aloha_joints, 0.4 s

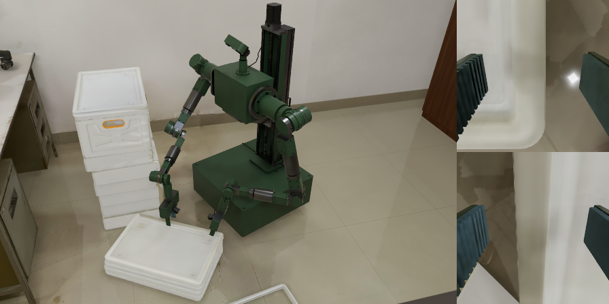R joints 138 -102 -140 -37 28 79 -88, 528 -33 122, 1 0 -100, 80 60 0, 60. L joints -79 -81 140 -104 1 74 3, 378 165 122, 16 -22 -96, -80 -60 1, 59. Torso joints 272. Base. Head -9 49. Camera 1205 1452 1666, -48 -67 -56, -81 58 0
[-1.382, -1.414, 2.444, -1.819, 0.024, 1.300, 0.051, 0.68, 2.400, -1.782, -2.445, -0.641, 0.497, 1.387, -1.533, 0.70, 0.272, 0.000, 0.000, 0.000, -0.149, 0.851]

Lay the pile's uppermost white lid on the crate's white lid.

[-1.382, -1.416, 2.442, -1.800, 0.024, 1.282, 0.053, 0.68, 2.400, -1.789, -2.446, -0.614, 0.497, 1.365, -1.540, 0.68, 0.272, 0.000, 0.000, 0.000, -0.148, 0.849]
